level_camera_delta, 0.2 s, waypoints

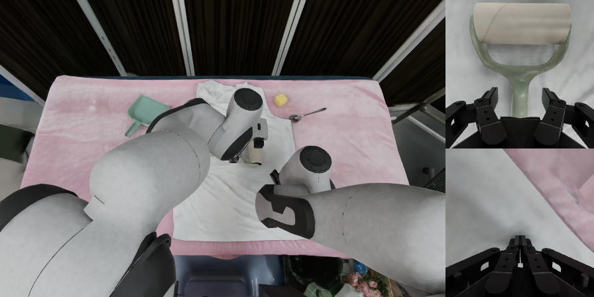R 202 827 168, 0 100 0, 72 0 -69, 1. L 26 801 306, -10 100 0, 2 0 -100, 60. Camera 851, 0 93 36, 100 0 0

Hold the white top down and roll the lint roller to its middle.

R501466497500496501499 L489434496500500498500
